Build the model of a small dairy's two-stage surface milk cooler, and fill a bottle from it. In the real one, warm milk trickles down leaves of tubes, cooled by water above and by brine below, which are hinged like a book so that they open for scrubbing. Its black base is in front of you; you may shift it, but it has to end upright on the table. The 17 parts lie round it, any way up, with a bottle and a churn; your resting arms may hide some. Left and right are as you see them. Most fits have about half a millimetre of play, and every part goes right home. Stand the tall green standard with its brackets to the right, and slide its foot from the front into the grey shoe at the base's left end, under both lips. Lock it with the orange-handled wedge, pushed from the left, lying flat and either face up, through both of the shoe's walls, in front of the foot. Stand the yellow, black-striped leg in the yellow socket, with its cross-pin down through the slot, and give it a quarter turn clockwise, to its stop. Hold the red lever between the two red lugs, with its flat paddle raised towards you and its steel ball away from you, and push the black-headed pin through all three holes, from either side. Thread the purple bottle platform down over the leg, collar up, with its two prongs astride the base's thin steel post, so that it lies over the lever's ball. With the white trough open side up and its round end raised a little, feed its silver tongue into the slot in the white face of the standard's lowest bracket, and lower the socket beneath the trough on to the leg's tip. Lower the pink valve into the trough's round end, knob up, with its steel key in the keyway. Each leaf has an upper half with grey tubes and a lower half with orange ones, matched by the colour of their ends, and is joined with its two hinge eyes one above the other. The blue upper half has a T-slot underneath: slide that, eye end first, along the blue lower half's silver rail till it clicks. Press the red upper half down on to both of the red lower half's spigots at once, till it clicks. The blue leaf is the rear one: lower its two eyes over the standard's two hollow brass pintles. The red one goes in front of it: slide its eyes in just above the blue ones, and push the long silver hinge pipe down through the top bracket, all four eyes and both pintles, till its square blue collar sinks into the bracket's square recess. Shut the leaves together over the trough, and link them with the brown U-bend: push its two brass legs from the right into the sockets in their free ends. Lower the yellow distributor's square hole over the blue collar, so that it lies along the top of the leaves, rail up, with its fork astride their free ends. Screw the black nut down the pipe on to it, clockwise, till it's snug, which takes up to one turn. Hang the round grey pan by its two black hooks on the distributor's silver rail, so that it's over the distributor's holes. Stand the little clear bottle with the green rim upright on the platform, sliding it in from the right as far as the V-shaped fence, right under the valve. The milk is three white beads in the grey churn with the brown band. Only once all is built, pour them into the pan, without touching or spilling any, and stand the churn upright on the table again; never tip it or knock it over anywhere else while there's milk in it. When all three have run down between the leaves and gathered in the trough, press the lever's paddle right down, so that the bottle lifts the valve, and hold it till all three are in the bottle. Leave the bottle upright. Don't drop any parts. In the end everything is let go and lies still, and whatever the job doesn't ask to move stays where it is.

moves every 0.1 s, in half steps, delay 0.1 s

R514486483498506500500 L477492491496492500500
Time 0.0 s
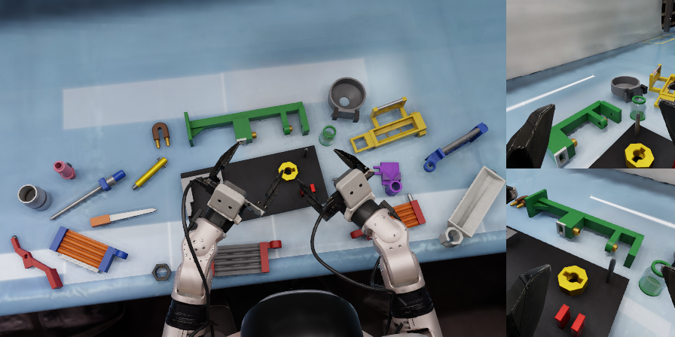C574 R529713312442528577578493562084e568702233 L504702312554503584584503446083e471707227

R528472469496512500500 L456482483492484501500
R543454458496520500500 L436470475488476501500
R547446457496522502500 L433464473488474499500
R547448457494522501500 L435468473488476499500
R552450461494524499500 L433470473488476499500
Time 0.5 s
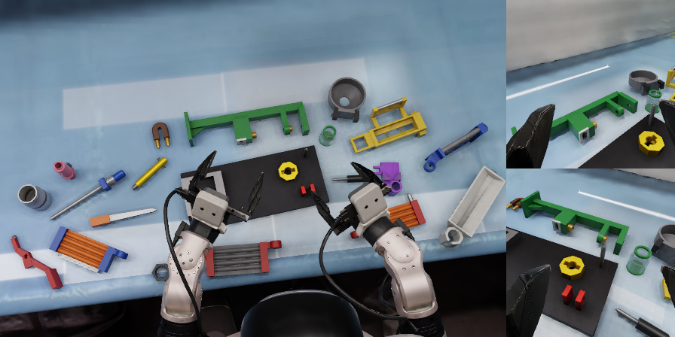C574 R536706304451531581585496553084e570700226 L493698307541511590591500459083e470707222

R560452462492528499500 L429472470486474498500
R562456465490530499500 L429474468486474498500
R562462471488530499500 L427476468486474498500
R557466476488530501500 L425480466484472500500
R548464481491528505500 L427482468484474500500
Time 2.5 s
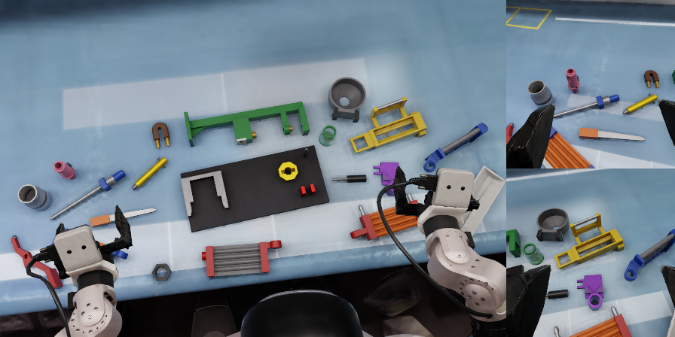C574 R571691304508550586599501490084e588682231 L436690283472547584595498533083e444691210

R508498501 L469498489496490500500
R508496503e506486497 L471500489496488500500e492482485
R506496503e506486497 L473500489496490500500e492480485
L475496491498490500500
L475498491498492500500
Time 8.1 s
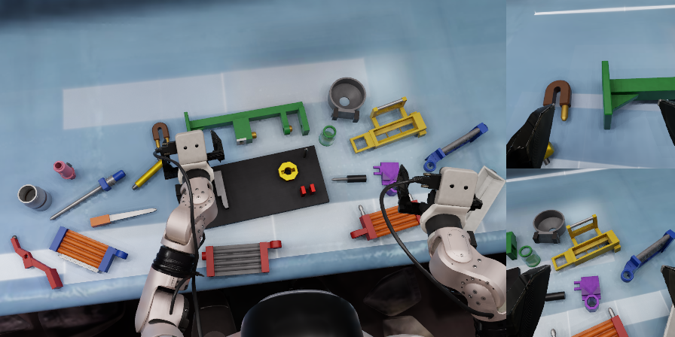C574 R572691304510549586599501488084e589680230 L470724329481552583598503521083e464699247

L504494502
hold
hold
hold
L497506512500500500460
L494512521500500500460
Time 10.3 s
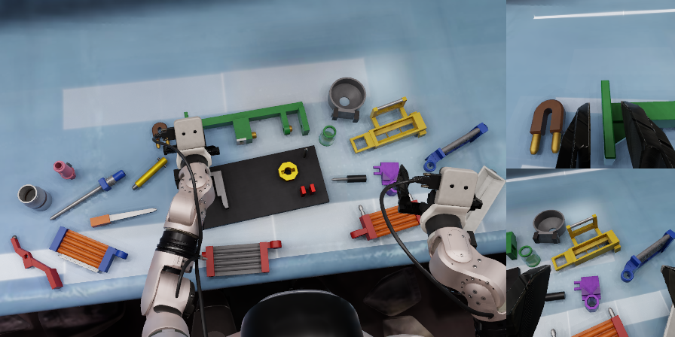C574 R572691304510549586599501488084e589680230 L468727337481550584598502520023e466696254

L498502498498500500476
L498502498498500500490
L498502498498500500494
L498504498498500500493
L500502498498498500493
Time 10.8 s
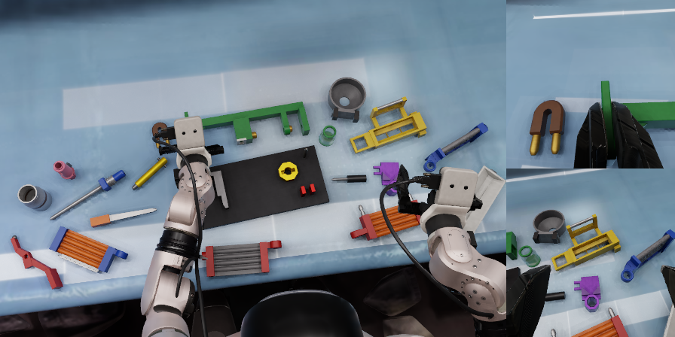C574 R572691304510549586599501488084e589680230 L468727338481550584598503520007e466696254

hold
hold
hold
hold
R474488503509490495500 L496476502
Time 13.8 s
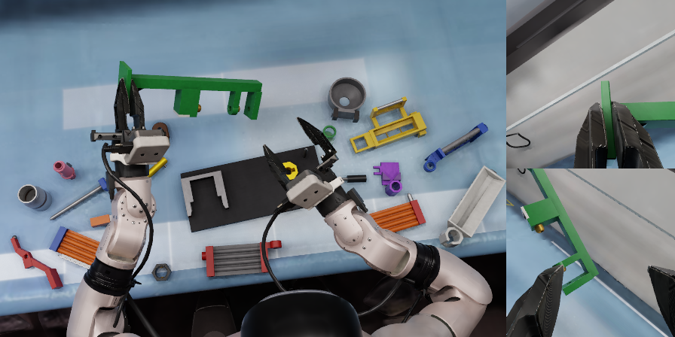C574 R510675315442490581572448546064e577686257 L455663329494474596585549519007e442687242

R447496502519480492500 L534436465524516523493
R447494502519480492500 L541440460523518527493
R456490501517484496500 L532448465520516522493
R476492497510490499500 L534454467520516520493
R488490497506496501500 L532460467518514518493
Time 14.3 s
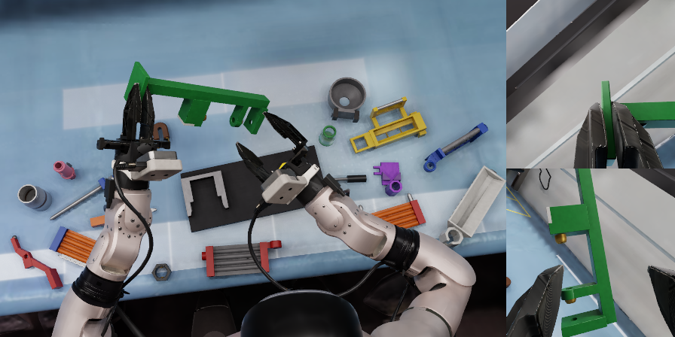C574 R500676316431485571563439548064e572686262 L462654323511464593578561515007e439683239

R490486497506496503500 L532460467518514520493
R492486497 L527464471514512516493
R492486495 L521468476513510513493
R492486495 L517474478511508511493
R494488495 L514476479511506509493
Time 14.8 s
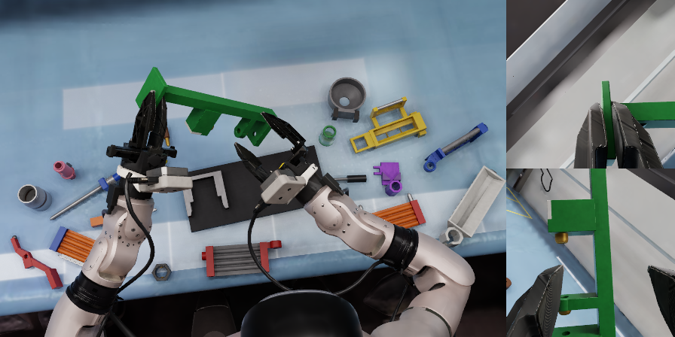C574 R499676316430484570562438548064e572686262 L468651318524461589572569511007e437681237

R496490498 L512478481511506509493
R498494498 L510476483511506509493
L510478483509506509493
L510478483509504507493
L505480487510502505493
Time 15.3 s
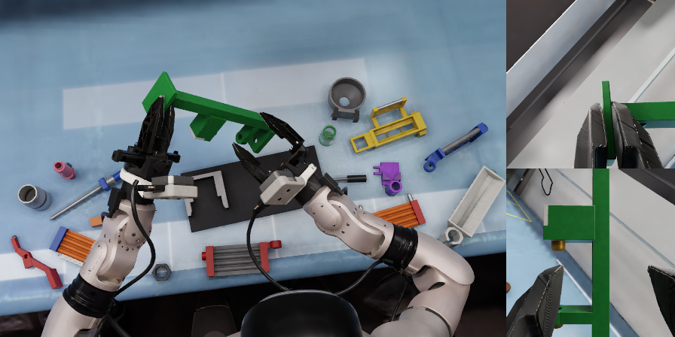C574 R498674316430483569562438548064e572686263 L472650316530460587568573510007e436680236

L499482490508502503493
L495484493506500501493
L495484493506500501493
L494484495506500501493
L494484495506500501493
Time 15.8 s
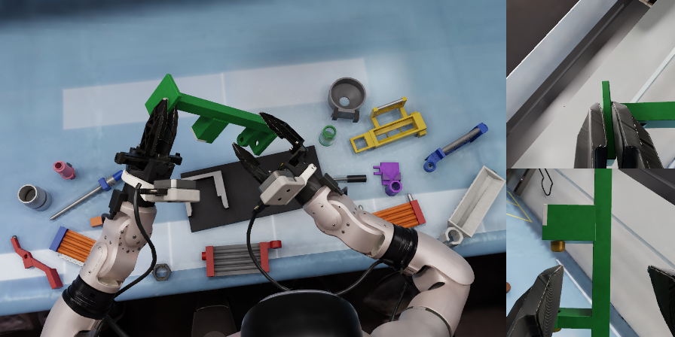C574 R498674316430483569562438548064e572686263 L473649315531460586567574510007e436680235

L496488496
L496494500
L496498500
hold
hold
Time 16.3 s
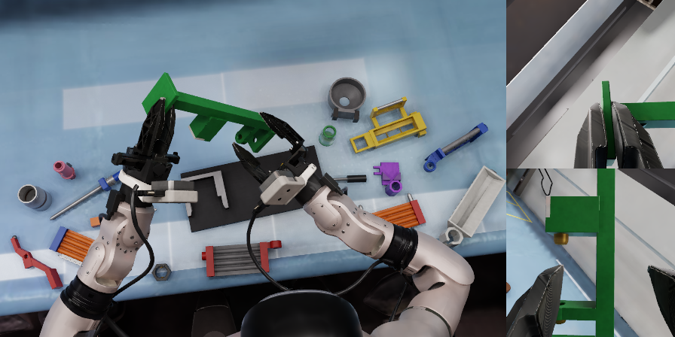C574 R498674316430483569562438548064e571686263 L472647314532458585567574512007e436680235

hold
hold
R489498513500502500469
R478496522500502500469
R477500528500504498482
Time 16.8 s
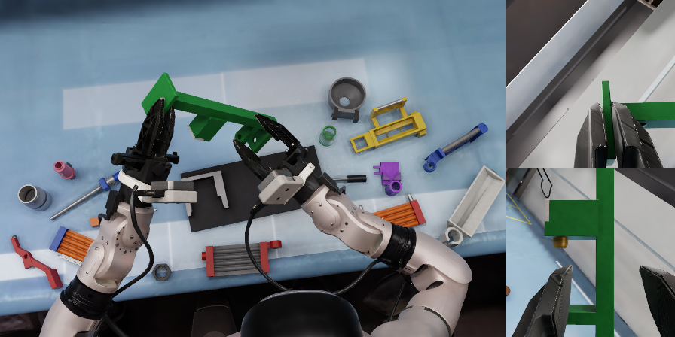C574 R497673316430481569563438548044e570686263 L472647314532458585567574512007e436680235

R483508526
R485508523
R486508519
R489508513
R489504509
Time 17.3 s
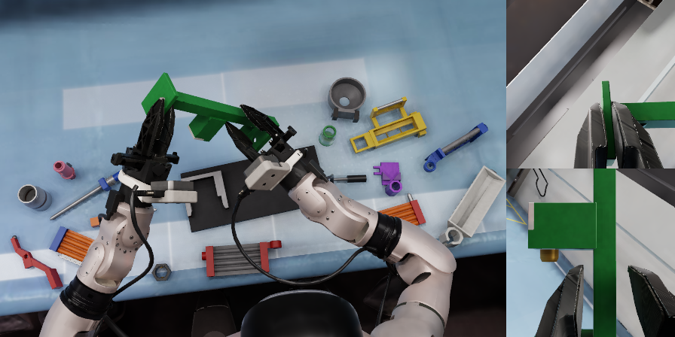C574 R493673321431481570564438546033e565686267 L472647314532458585567574512007e436680235

R489502511
R487500511
R489502509
R493502505
R496504502
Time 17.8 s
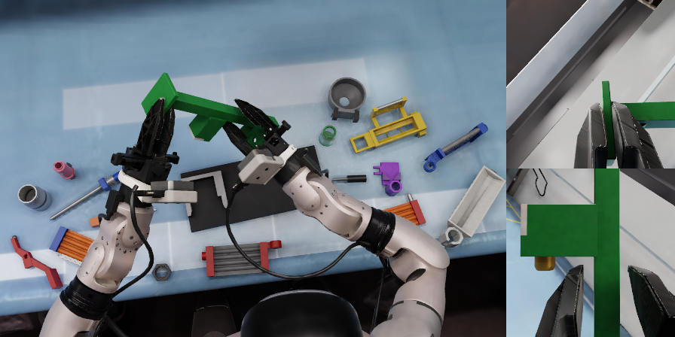C574 R491672323431482570563438546033e563686269 L472647314532458585567574512007e436680235

R498502500
hold
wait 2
R498502500500500500467
R500502500500500500467
R500500500500500500482
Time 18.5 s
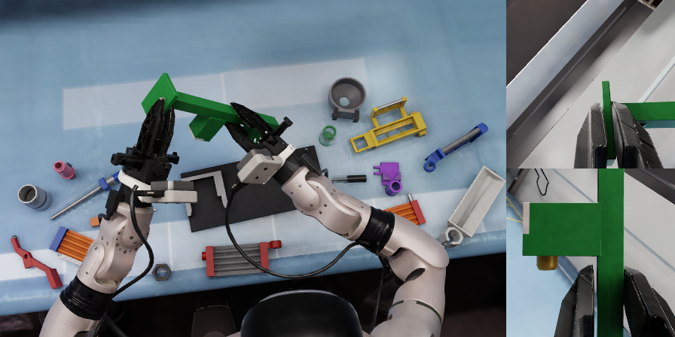C574 R491673323431482570563438547017e563685269 L472647314532458585567574512007e436680235

R500500500500500500485
R500500500500500500485
R500500500500500500485
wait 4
L500500500502500500514
L500500500502500500508
hold
R502496502 L502506504
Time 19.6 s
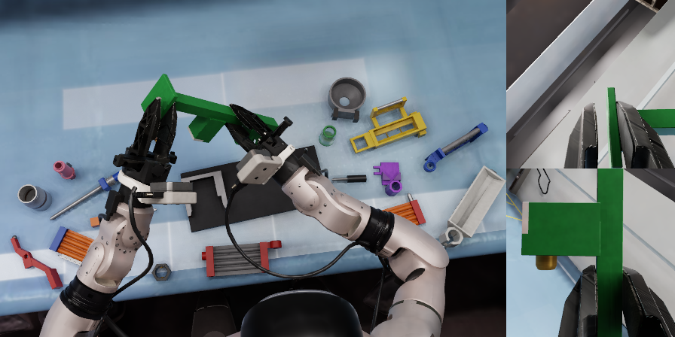C574 R491674323430483570562438547016e563685269 L472646314532456584567573513015e436680235

R502496502 L500506504
R500496500 L500504504
R500494500 L500504502
R500496500
R500496500
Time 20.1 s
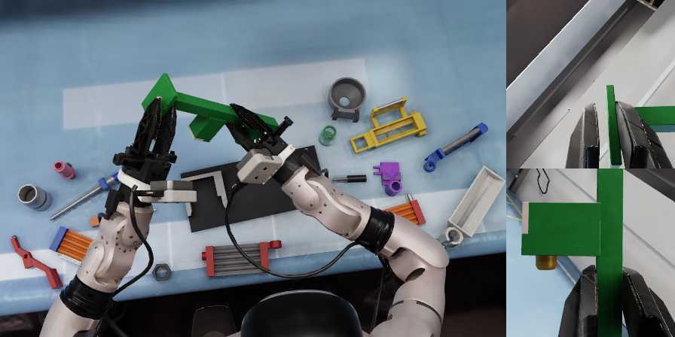C574 R491673324431483570563438547016e563685269 L472647314532457585567573512014e436680235

R500496500
R500496500
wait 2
L495506487
L492512477
L491508471
L497496475
L496496479
L498498482
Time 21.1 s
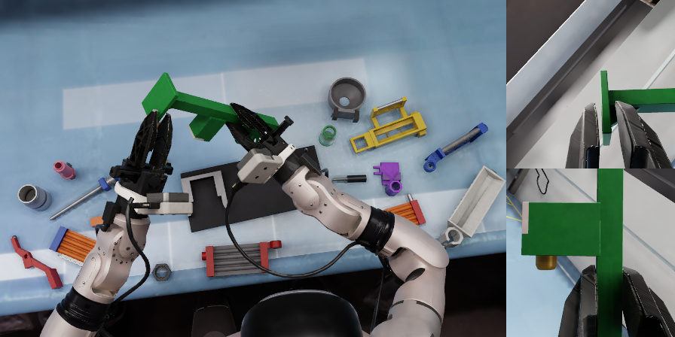C574 R491673324431483570563438547016e563685269 L470650311531458585567573512014e435680230

L496500481
L498500482
L498500482
L498500484500502500500
L499498488
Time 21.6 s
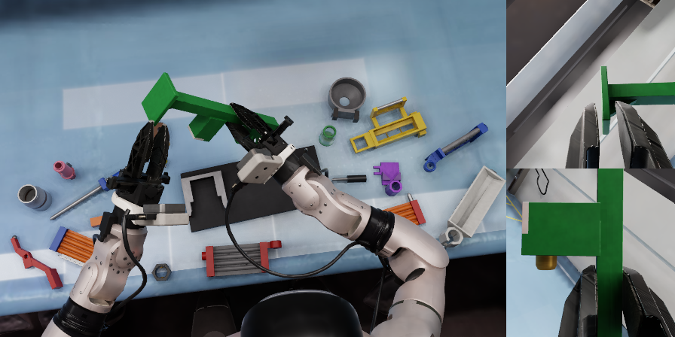C574 R491673324431483570563438547016e563685269 L469652307531458585567573512014e434679227

L501496494
L502496496
hold
hold
hold
hold
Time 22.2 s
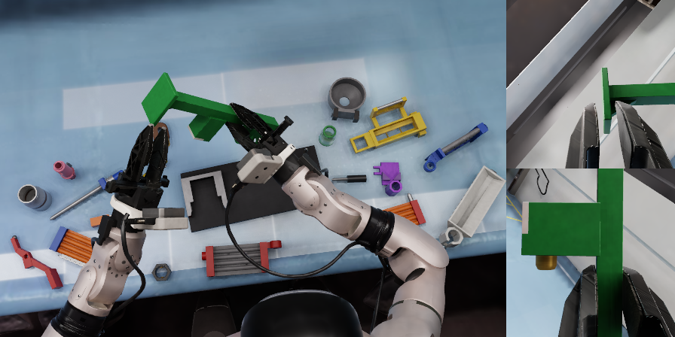C574 R491673324431483570563438547016e563685269 L469651306531458585567574512014e434679226

hold
hold
R499504488508502485490 L499526492490502499500
R498508478515502471490 L498552484480504500500
R499512472518502462490 L497568474472508499500
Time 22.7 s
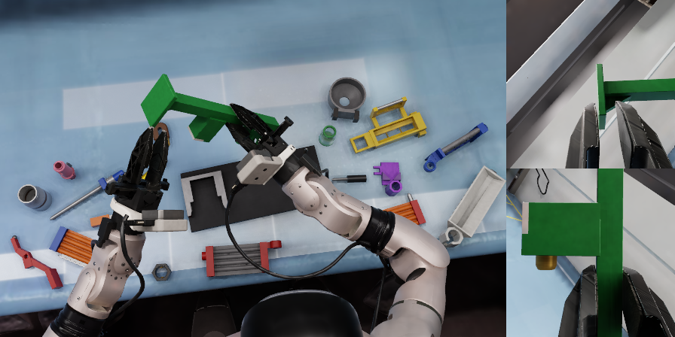C574 R491673323430483570561434545016e563685269 L468654305532461587567574509014e434678224

R499516472516502464490 L499568470472510499500
R499514476513502469490 L499558474474508497500
R500516480513502469490 L501556472476508497516
R502518480514504467490 L501564470472510497516
R504516482513504469490 L501562472474510497508
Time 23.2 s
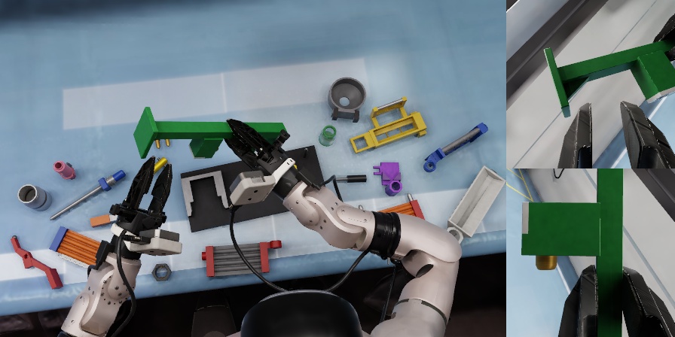C574 R490674317427491568543417535016e566681270 L467670299536481591568572488025e434675214

R504516482513504469490 L499562474474508497514
R506516485516504468490 L495570473470508497514
R506516485513506469490 L495568473472506497507
R508518485513506469490 L495570473472506497515
R508518485514506467490 L495576469468508497514
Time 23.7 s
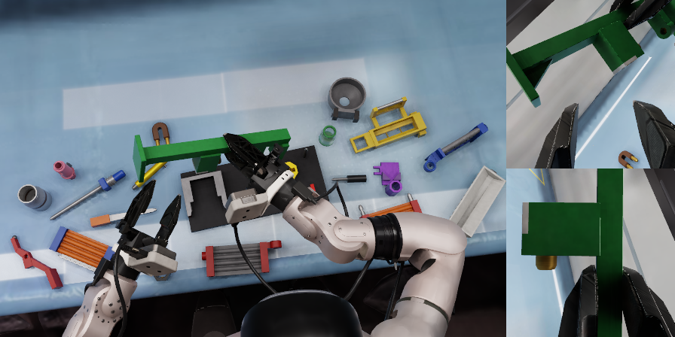C574 R489675311426499568524406526016e566676273 L467684293542500591568567469046e435673208

R507516487513506469490 L495576471468508497507
R509516489515506469490 L495578469468508497515e507506487
R509518489516506468490 L498582468466506496515e507508489
R507516489515506469490 L496578467468506497507
R509516491513508469490 L498580466466506496513
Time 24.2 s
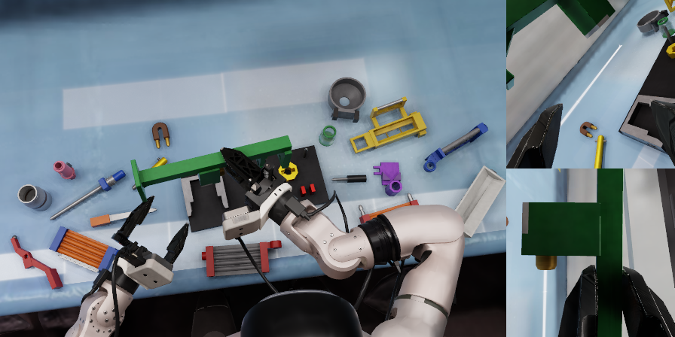C574 R489676306427508568503401515016e563670276 L466700286547519586566557451070e436673206

R509518491514508467490 L496584463464506496512
R511516493513508471490 L496578465466506496507
R511518493513508469490 L496578465466508496500
R511520495516508468490 L498582464466508496500
R510516497515508471490e467482508 L498574466470506495500
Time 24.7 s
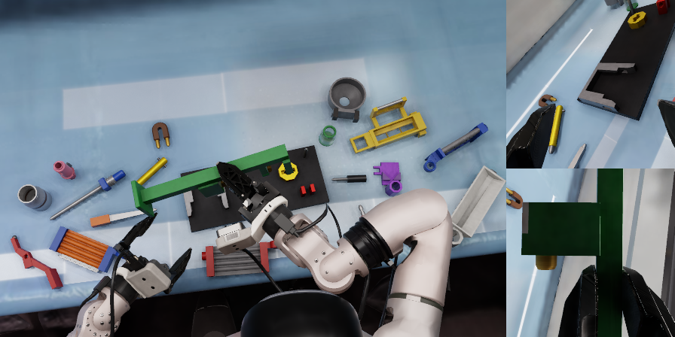C574 R488678302429517568481402505016e556664280 L466715280552537577563543436082e436674207

R512520497514510467490 L498568468472504495500
R509516495518508464490 L498562468472504497500
R505516492520506460490 L501544476480502498500
R505518494522508460490 L502526484488500499500
R499512494522506460490 L501514490494498497500
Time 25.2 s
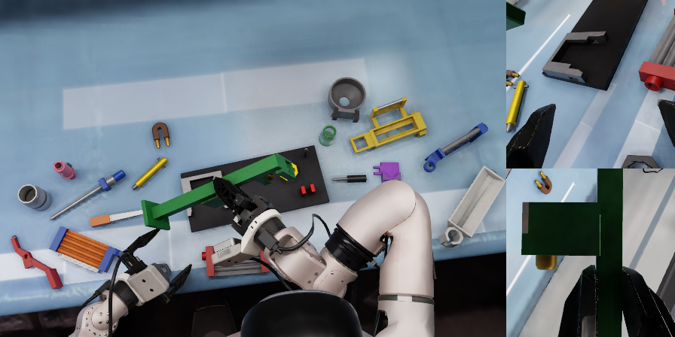C574 R487684297436531570453412495016e546660281 L465726275556548568561532428082e436677208

R498514496520504460490 L501510492
R500522496517504458490 L503510492
R500528498515506457490 L503508492
R500528502515506457490e473500493 L503506494
R500528504513506457490e480508496 L500504496
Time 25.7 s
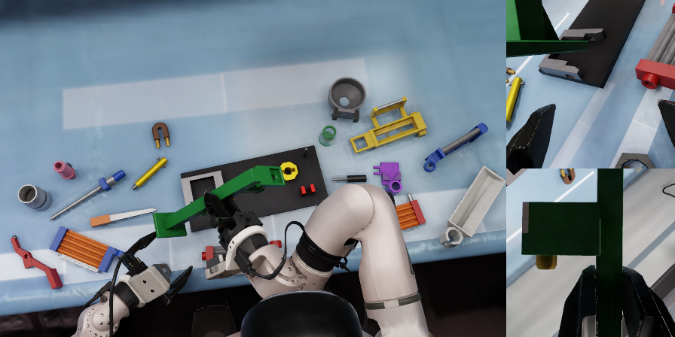C574 R484687293446540574427434482016e534654280 L465727275556548568562530428082e436677208

R496522504515506457490 L500504498
R490522499515504457490
R494526503513506455490
R495526506513508457490
R501516510507508471490e466482480
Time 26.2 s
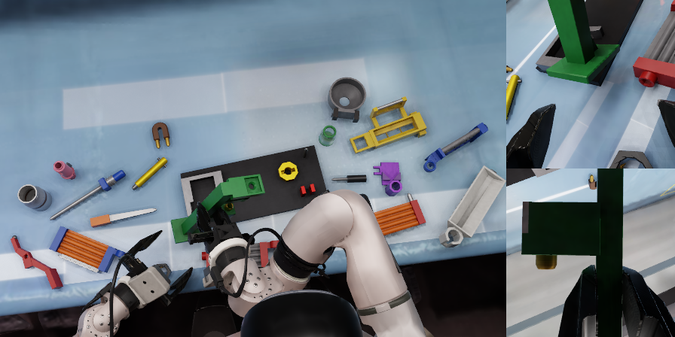C574 R481692290459548578410464475016e526653277 L465727274556548568562529428082e437677208

R503514510507510475490e468480480
R505516513507510477490
R503520510507508475490
R504510515508510483490
R501508512508508485490e476488479
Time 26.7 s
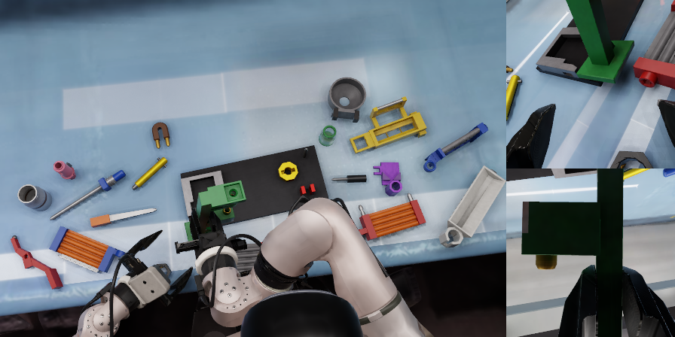C574 R479696289469552580405486473016e519650272 L465727274556548568562529428082e437677208

R501508510508508483490e472486477
R504512515508510481490
R508510519505512487490
R508502519505510494490
R508496519504510500490e496492496
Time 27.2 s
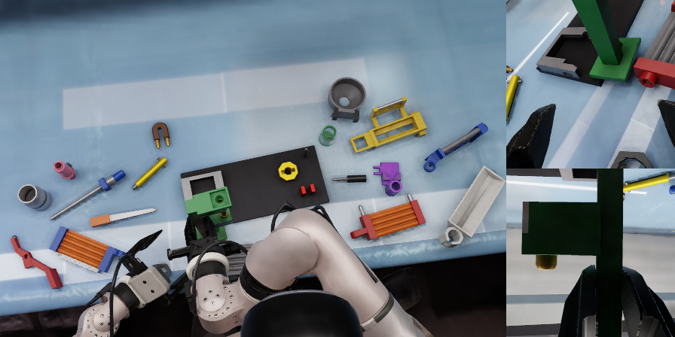C574 R478698288476552582404499472016e514649268 L465727274556548568562530428082e437677208

R506496517504508502490e496492496
R508498517502510502490
R512500519502510502490
R508498515502508502490
R503496510
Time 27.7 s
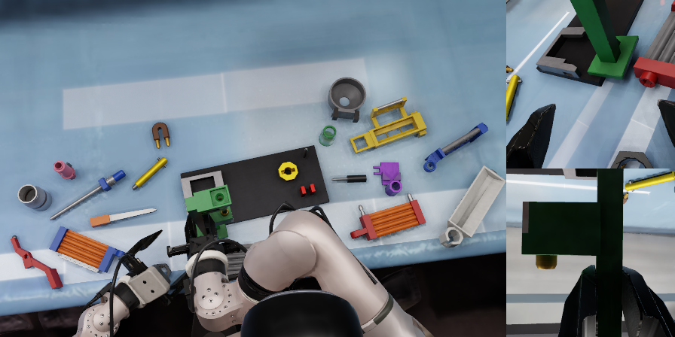C574 R478698289477552582404500474016e514648268 L465727274556548568562530428082e437677208

R501498506
hold
hold
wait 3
R500496504
R499494506
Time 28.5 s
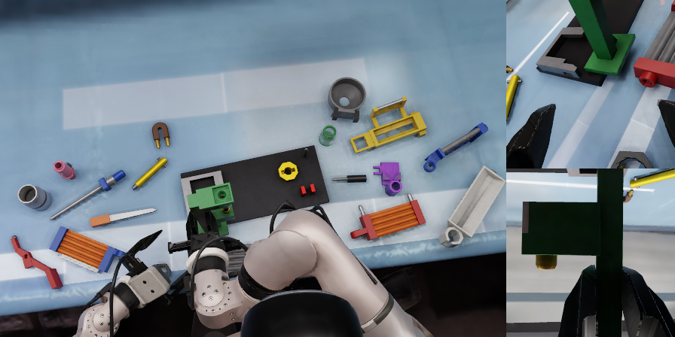C574 R479698290479551583403499476016e514648268 L465727274556548568562529428082e437677208

R499496506
Re495492493
R496500498e493494491
hold
R500504496
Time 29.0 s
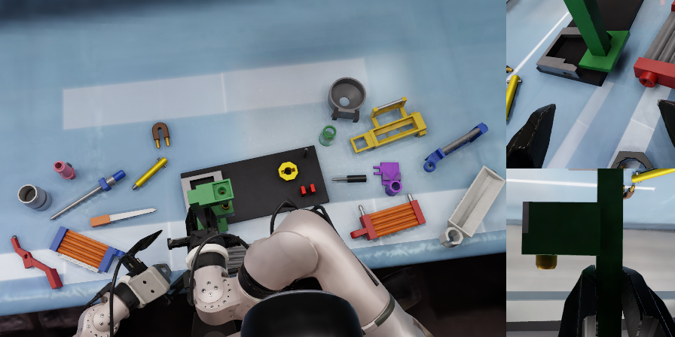C574 R478697291479551584403499476016e514646268 L465727274556548568562529428082e437677208

R498502496
hold
hold
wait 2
R500504500
R500510500
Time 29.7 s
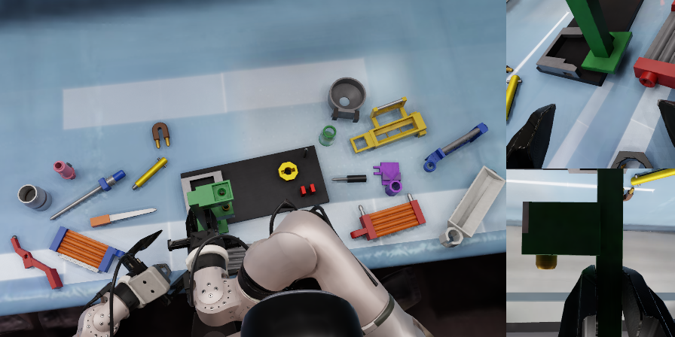C574 R478697291479551583403499476016e514647267 L465727274556548568562529428082e437677208

R500510502
R500506502
R499502506e491494489
R499502510e491492489
R500502516
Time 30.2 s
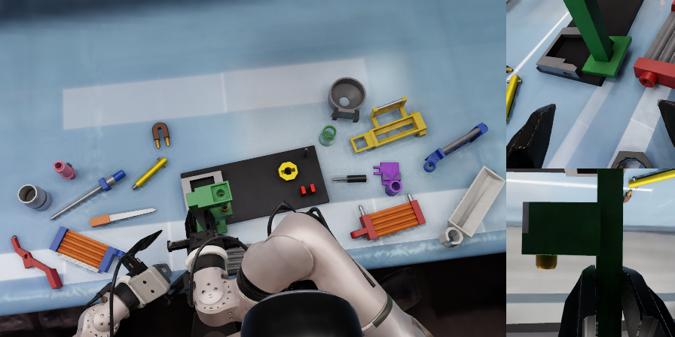C574 R478698291478551583403499475016e513647267 L465727274556548568562529428082e437677208

R502504518
R500502522502502500490
R500502522
R497502524
R496502522
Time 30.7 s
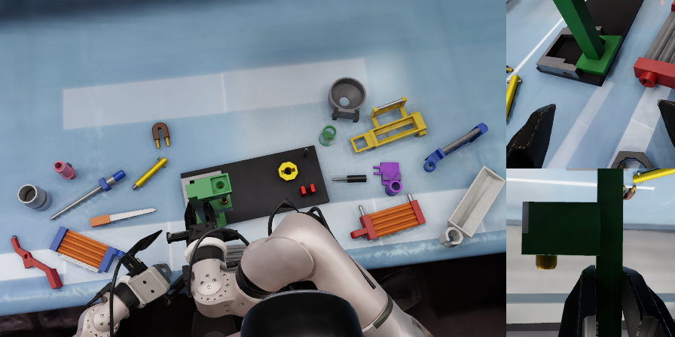C574 R477698294479550584403499476016e513646267 L465727274556548568562529428082e437677208

R498502514
R498502514
R498502516
R498502514
R499502512
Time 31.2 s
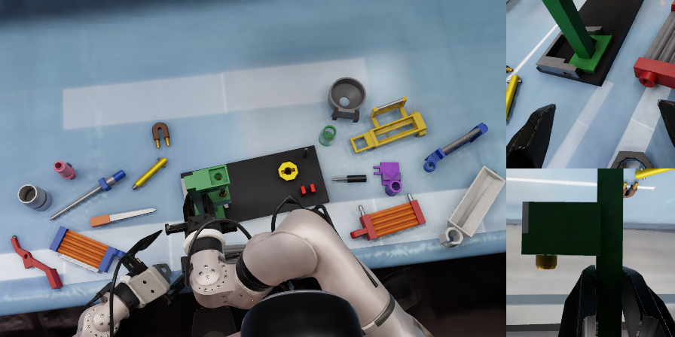C574 R477698297479550584403499476016e514646268 L465727274556548568562529428082e437677208

R498502514
R499502512
R499502506
hold
hold
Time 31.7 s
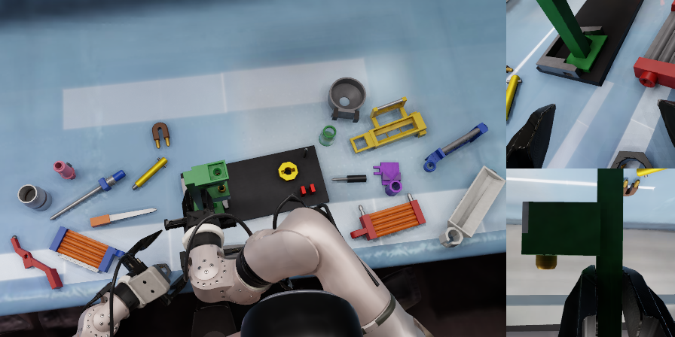C574 R476698299479550584403499476016e515647268 L465727274556548568562529428082e437677208

hold
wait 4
R499502508
R496500516
R496500522
R495500524
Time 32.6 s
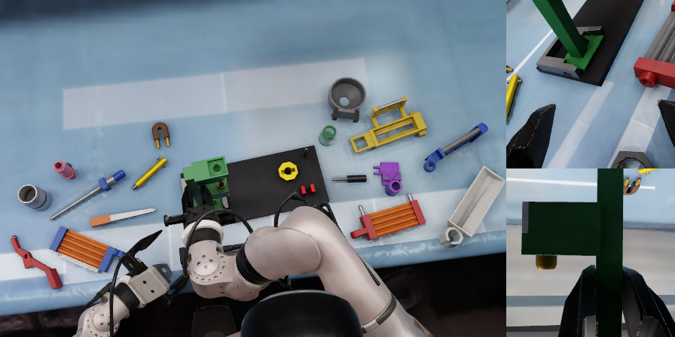C574 R476699301479550584403499476016e515647269 L465727274556548568562529428082e437677208

R496502522
R496500520
R496502516
R496502514
R496502514
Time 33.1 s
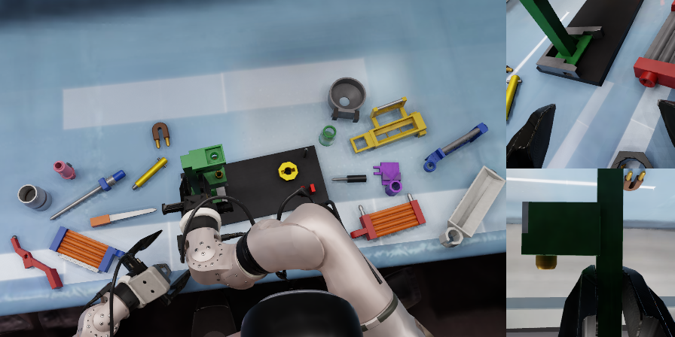C574 R475699305479550584403499476016e517647270 L465727274556548568562529428082e437677208

R496502514
R497502512
R499502508
hold
hold
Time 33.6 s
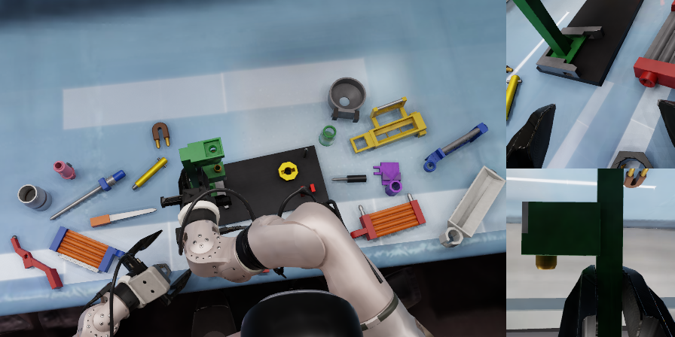C574 R474699308479550584403499476016e517648270 L465727274556548568562529428082e437677208

hold
hold
R500502500500500500516
R500502500500500500516
R502500498500500500512
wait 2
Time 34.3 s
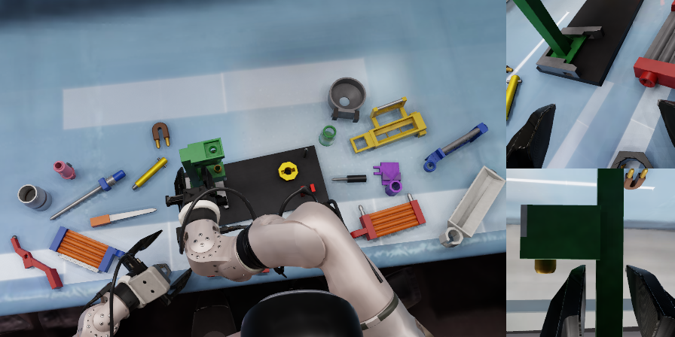C574 R474699308478551583403499475030e517648271 L465727274556548568562529428082e437677208

R498496502
R498496502
R498496500
hold
hold
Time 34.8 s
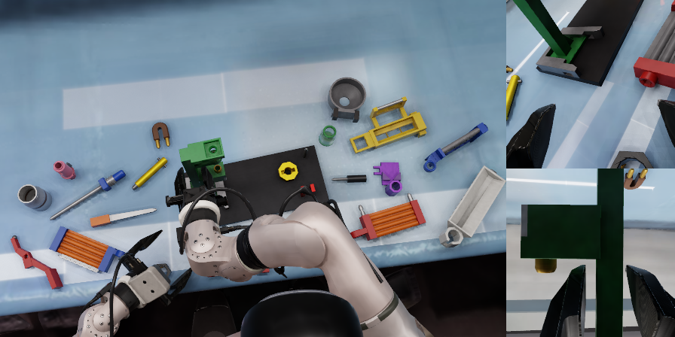C574 R474699308478551583403499475030e517648270 L465727274556548568562529428082e437677208

hold
hold
R502492486
R505486476
R505484472
R506490481
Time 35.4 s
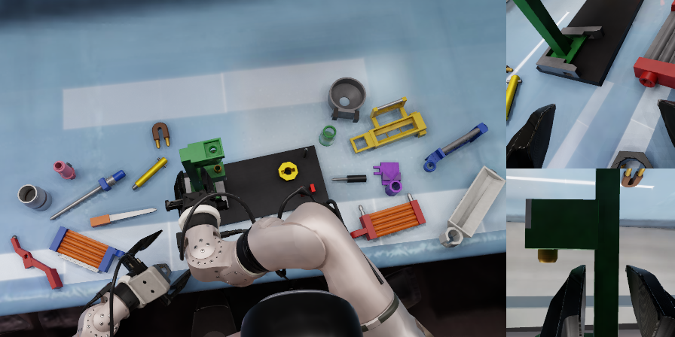C574 R475697305478550584403499475030e517646270 L465727274556548568562529428082e437677208

R507488475
R508482465
R505486472
R504496486
hold
